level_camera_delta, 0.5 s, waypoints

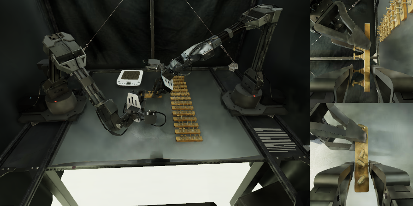R -9 459 646, -64 77 -3, -4 0 100, 22. L -51 455 643, 46 0 89, -1 100 1, 27. Camera 588, 0 62 79, 100 1 0

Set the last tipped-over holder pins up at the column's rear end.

R500500500500500500478 L501500500500500500524
